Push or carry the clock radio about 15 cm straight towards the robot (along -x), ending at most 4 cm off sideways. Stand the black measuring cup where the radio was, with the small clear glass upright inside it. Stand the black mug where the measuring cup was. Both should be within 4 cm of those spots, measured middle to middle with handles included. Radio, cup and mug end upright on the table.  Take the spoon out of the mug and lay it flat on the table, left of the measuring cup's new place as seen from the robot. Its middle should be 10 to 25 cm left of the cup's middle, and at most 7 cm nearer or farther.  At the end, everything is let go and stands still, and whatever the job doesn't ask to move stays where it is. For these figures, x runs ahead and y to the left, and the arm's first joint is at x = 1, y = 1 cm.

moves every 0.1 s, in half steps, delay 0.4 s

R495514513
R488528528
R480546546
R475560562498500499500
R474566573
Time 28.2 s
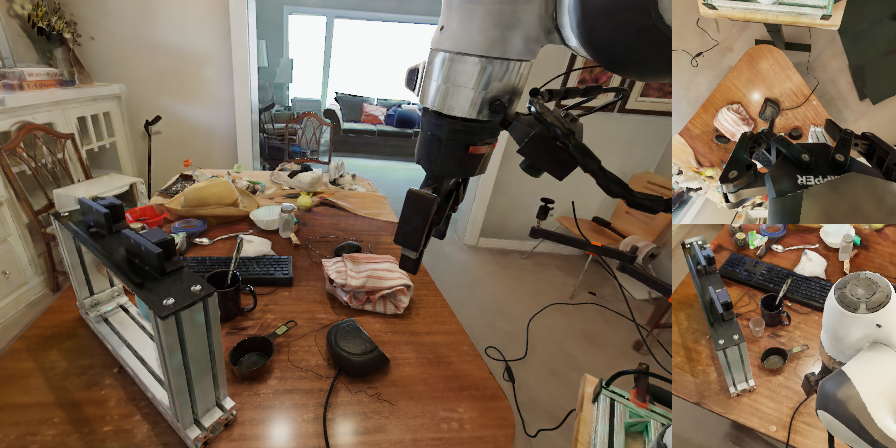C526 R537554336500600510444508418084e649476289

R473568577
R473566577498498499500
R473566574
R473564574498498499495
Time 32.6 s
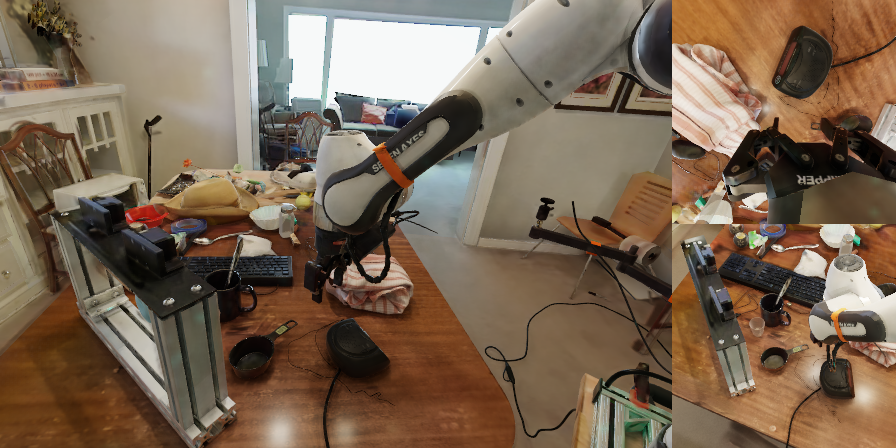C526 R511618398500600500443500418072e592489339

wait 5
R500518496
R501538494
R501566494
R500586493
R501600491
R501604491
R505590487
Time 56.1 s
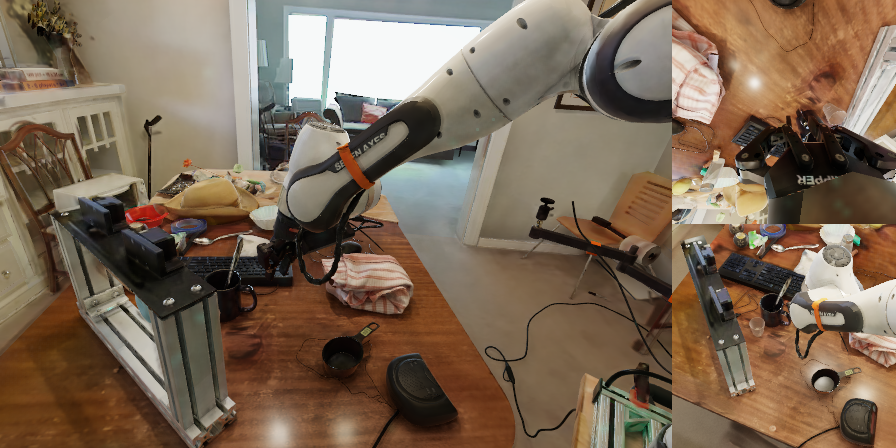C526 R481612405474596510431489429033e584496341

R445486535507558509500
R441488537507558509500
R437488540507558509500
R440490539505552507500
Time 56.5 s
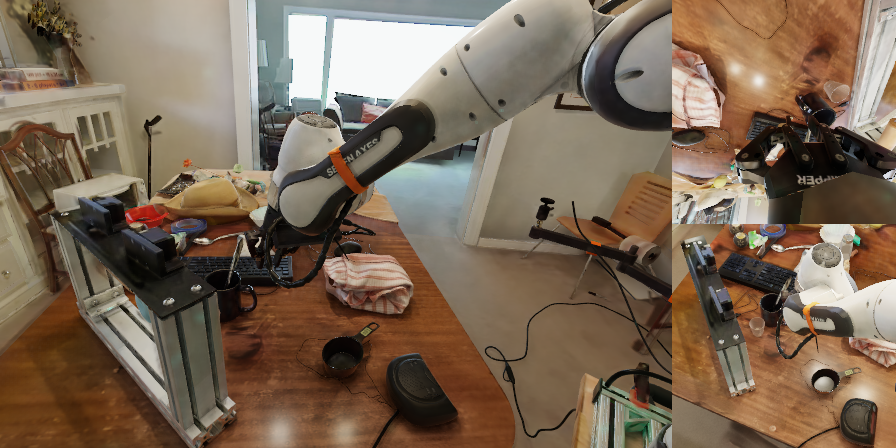C526 R475607409473594521413486453034e580497337

R447492536504546505500
R453494533503538502500
R462496529502532501500
R472500523502524501500
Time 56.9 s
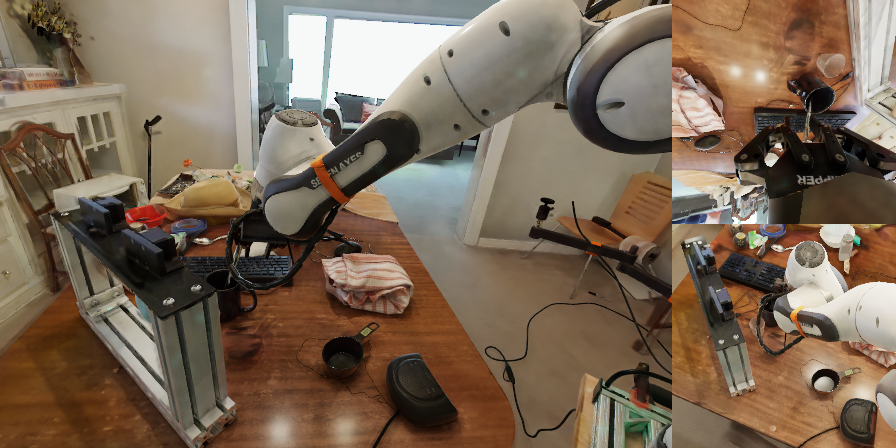C526 R467604413475592531404481477037e575500333

R477502519501518498500
R480502518501516498500
R481500517501516498500
R479500516501516498500
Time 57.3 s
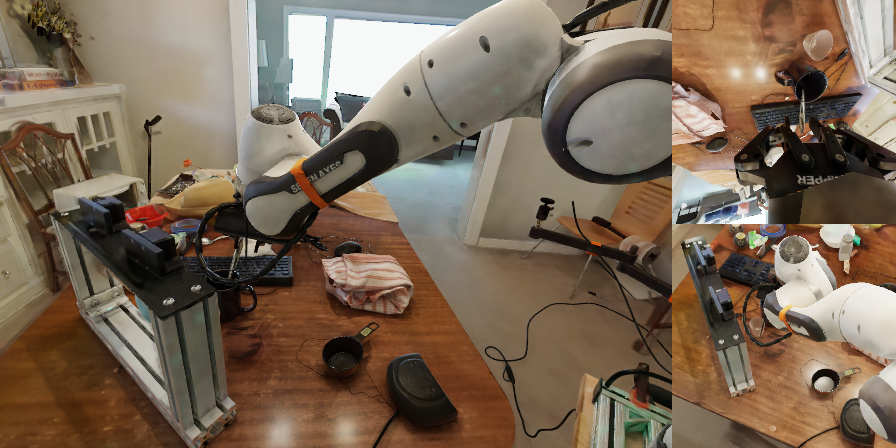C526 R462601416477590536403479491037e570504331

R479500516501516498500
R483502513499514497500
R488506509499510497500
R491508507499508497500
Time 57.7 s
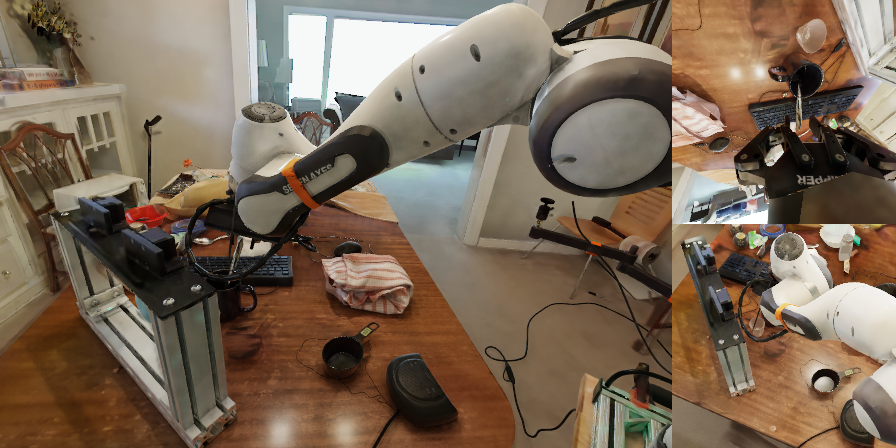C526 R460600418478590538403478496037e568507331

R495508504499508497500
R497508505499508497500
R498508503499506497500
R498506503
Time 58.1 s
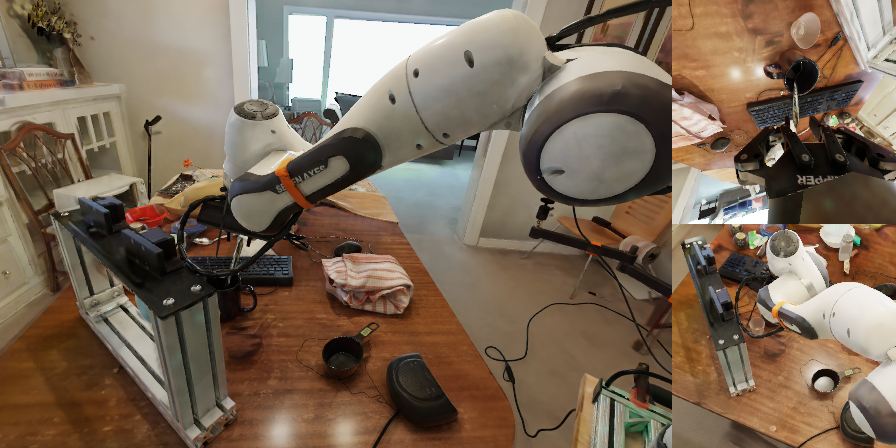C526 R458600419479590539403477499037e567508331

R498504503
hold
hold
hold
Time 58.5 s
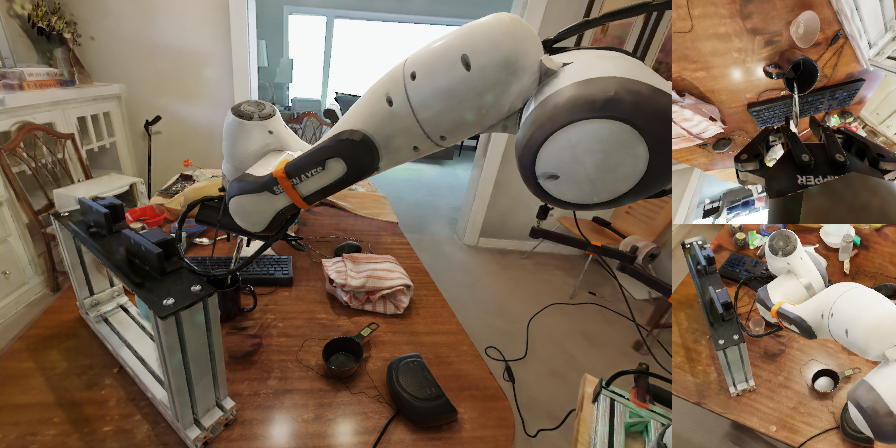C526 R458601419480590539402478501037e567509332

hold
hold
R497514505498502499500
R491530511498504499500
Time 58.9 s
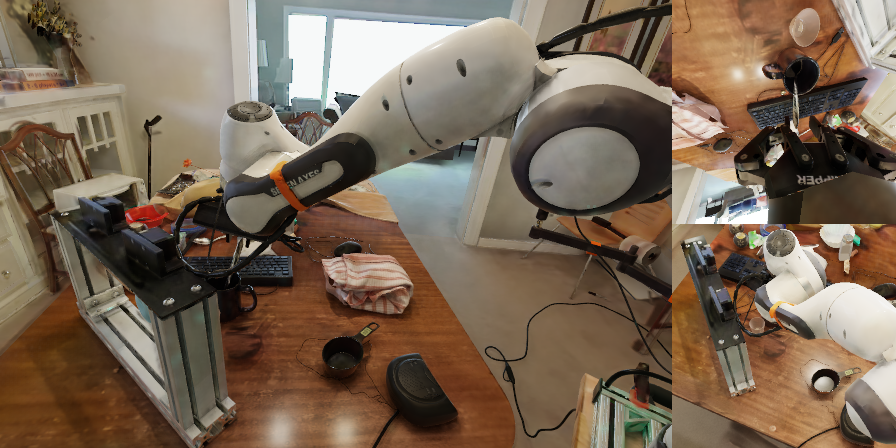C526 R458601419481590539402478502037e566510332

R485546521500506500500
R481560528500506500500
R483560529
R484556528
R487538522
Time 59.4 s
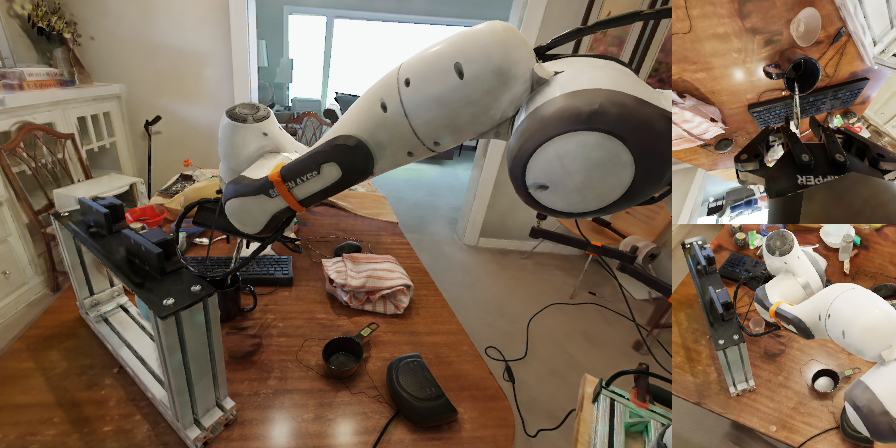C526 R457603420482590539402479503037e565513332

R485524517
R486514513
R488510509497500505500
R489510507497500505500
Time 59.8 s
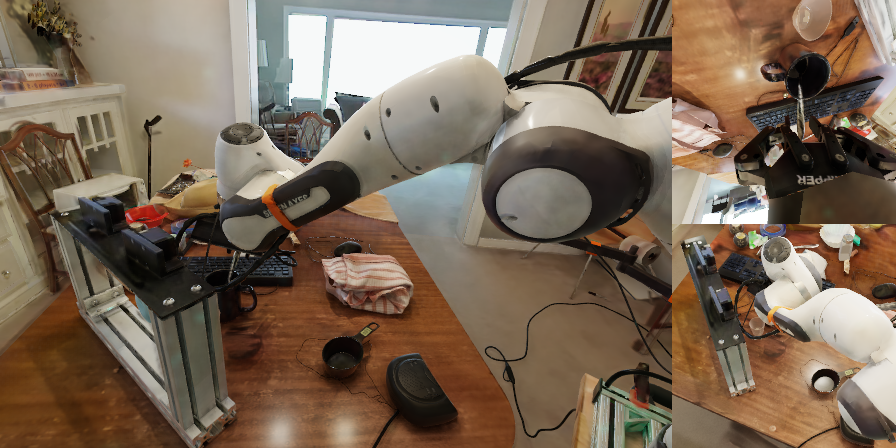C526 R457612423485590541402481505037e562519334

R491512507497500505500
R491510504495500504463
R492508502495500504463
R492504502495500504467
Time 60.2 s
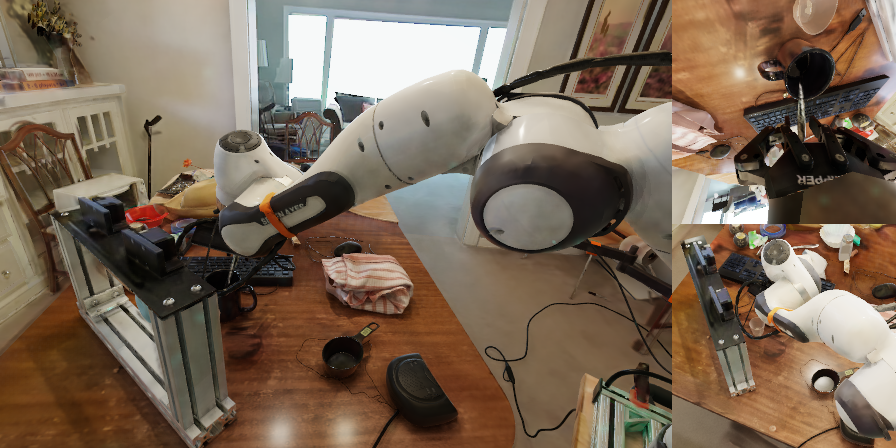C526 R456614425484590541402481505037e561522335

R493504500495500504476
R494504499495500504485
R496504500495500504486
R496504500495500504486
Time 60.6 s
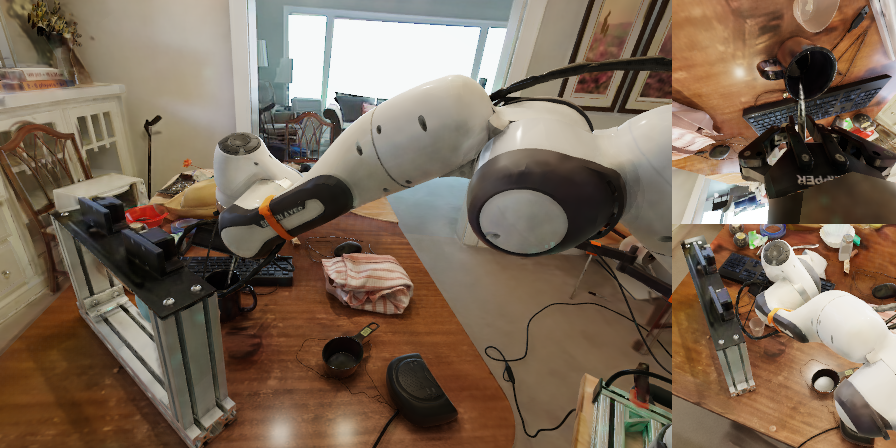C526 R455614425485590542402481505015e561523336

R496504500495500504486
R497502498
R496502495
R496502495
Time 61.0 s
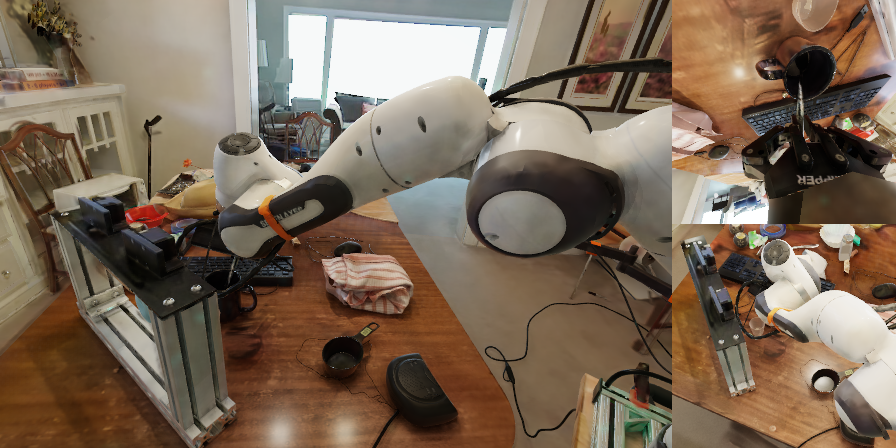C526 R455615426484590541402480505014e561523336

R496502495
R498488496
R500474500
R501454503
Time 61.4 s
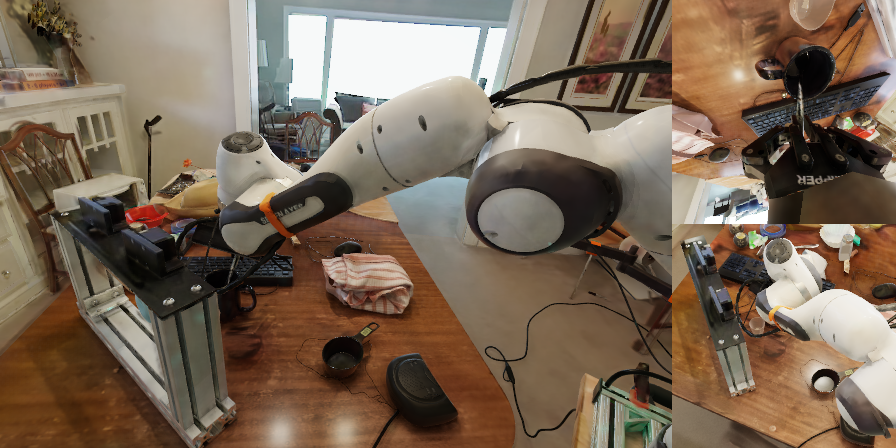C526 R455615426483590540402479507014e561523337

R504436505
R509410505
R516390505
R521378503
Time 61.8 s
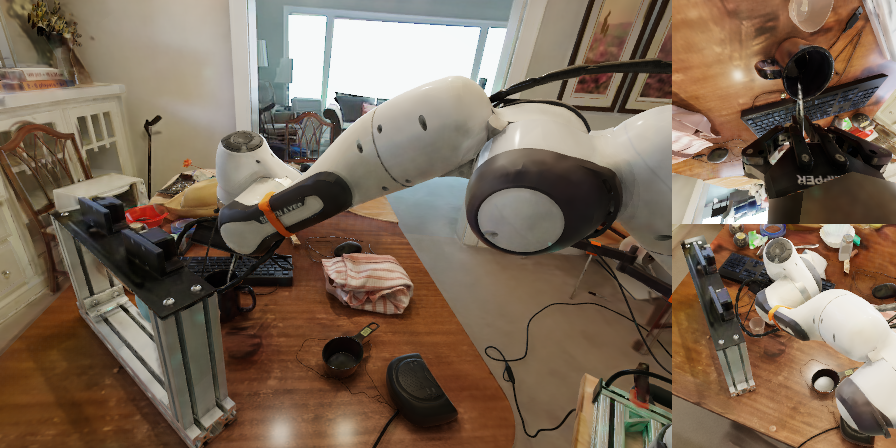C526 R454614426482590540402479505013e561523337

R524374502
R525390501
R526410499
R524444498
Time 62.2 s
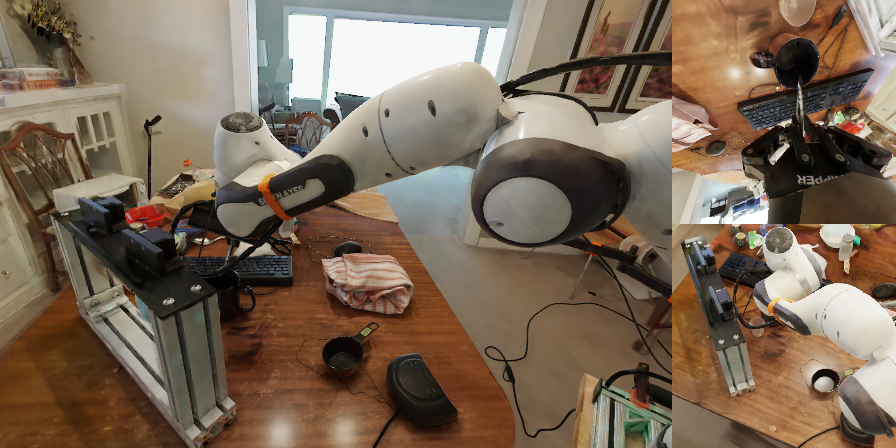C526 R453602427481589540403477505013e563520337

R523470497
R520486498
R518492497
R518492497
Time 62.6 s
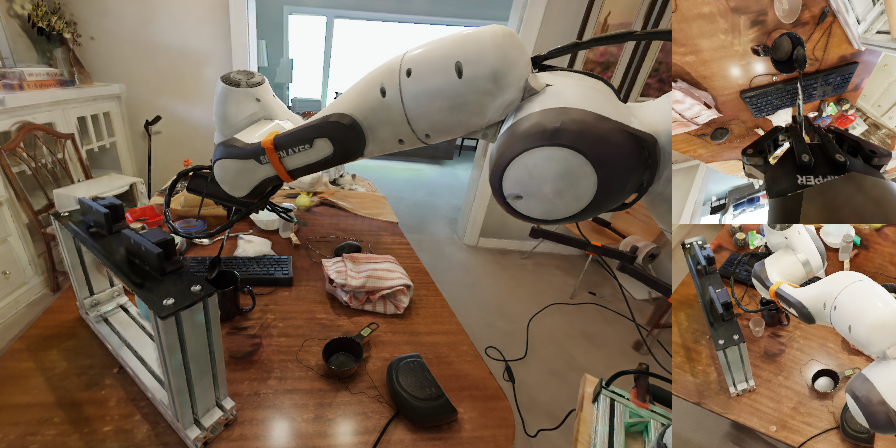C526 R454588428481590540403477505013e565515336

R518492497
R517490498
R514490499
R512492500
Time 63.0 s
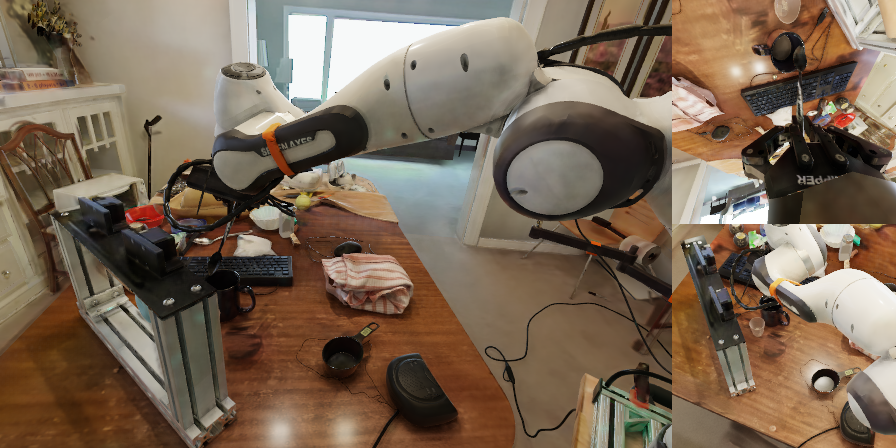C526 R454587428481590540403477505013e566514336

R510496499
R508500498
R505504499
hold
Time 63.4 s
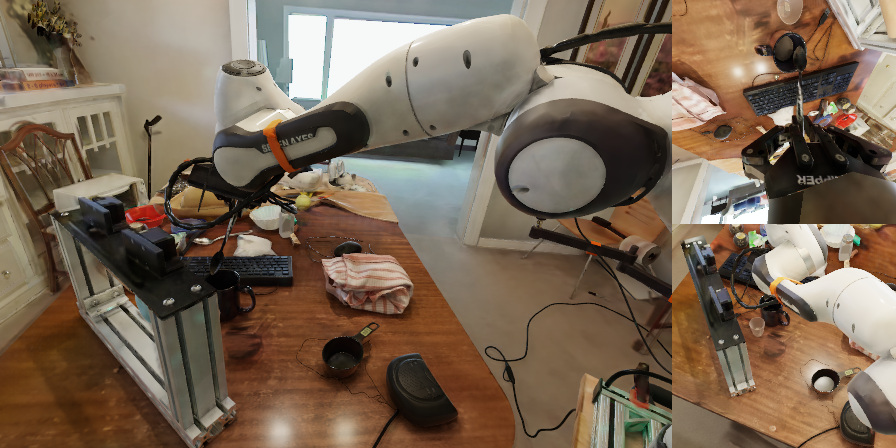C526 R455586428482590539403478505013e566513336

hold
hold
R496498500
R496496502
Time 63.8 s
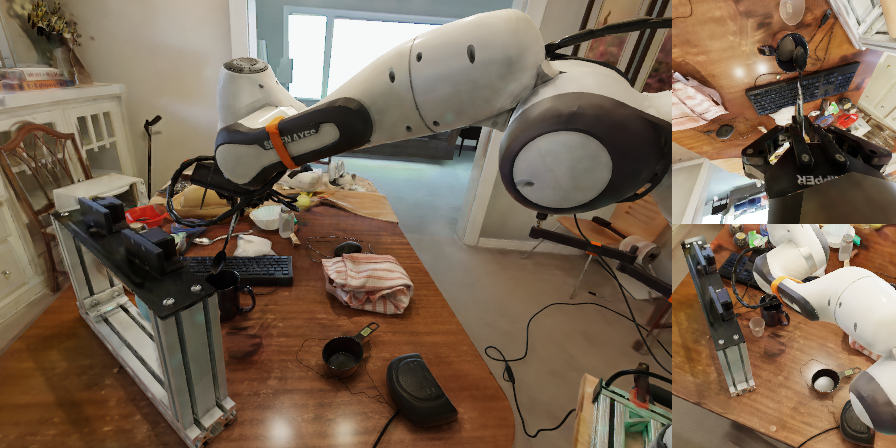C526 R456586428483591539402479506013e567512336

R498498503
R498498503
R498500503
hold
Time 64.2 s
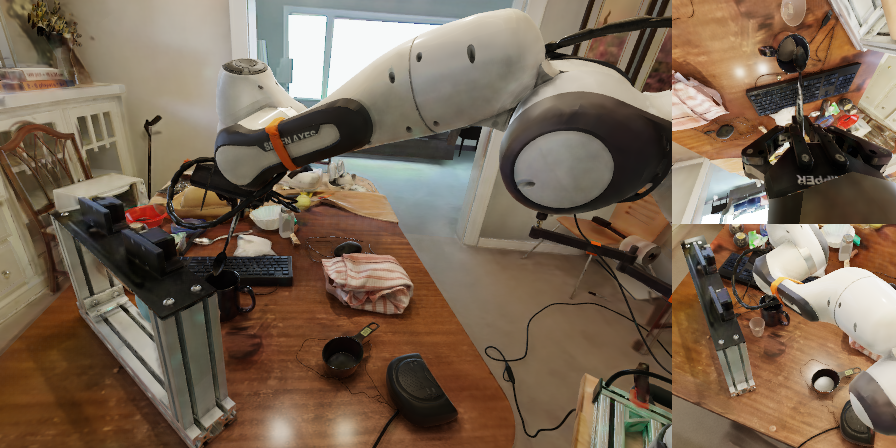C526 R456586427483590539402479505013e567512336

hold
hold
hold
R517506491497504501490
R534512478494508503490
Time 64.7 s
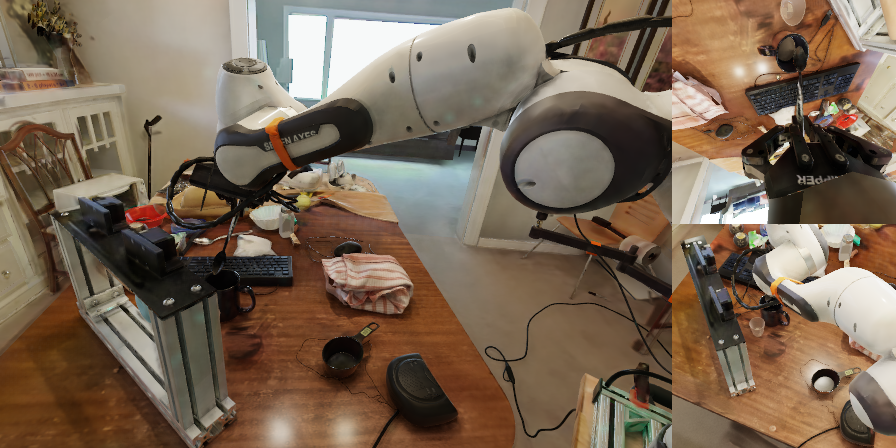C526 R456586427483590539402479505013e567512336

R554518460488512505490
R569522445485514505490
R577522432480516507490
R581522425477518507490
R580524419473520510490
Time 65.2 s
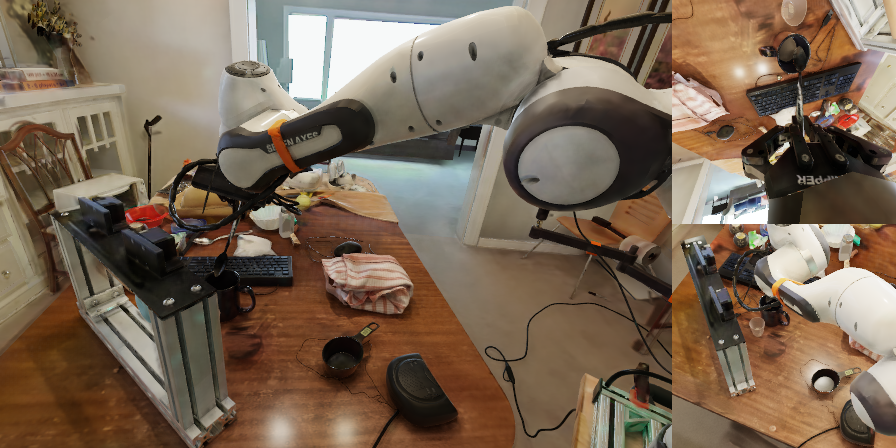C526 R459588426483591539403478507013e568509335

R577526415470522512490
R574528413469524514490
R569528413469524514490
R565528413466526515490
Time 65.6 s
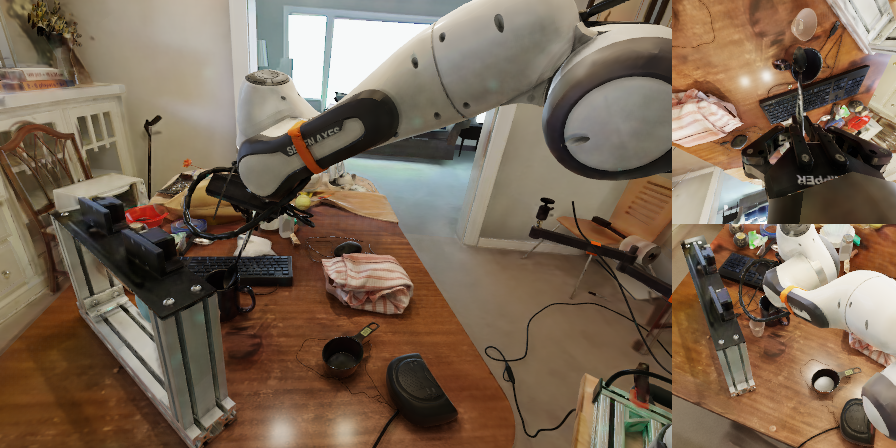C526 R469592419484593533404477516013e574501332

R562528414466526515490
R558526416466528515490
R556526419466528515490
R554526420465530517490
